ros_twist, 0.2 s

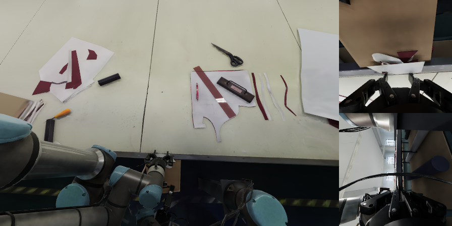R 32 -16 -8, 95 -30 0, 0 -1 -100, 5. L 207 51 9, 58 -3 -82, 7 100 1, 68. Camera 122 -10 794, 39 3 -92, 4 -100 -1

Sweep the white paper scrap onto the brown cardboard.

right_twist: {linear: {x: 0.000, y: 0.000, z: 0.000}, angular: {x: 0.00, y: 0.00, z: 0.00}}
right_gripper: {position: 0.000}
left_twist: {linear: {x: -0.035, y: 0.001, z: -0.002}, angular: {x: -0.08, y: 0.00, z: 0.00}}
left_gripper: {position: 0.067}
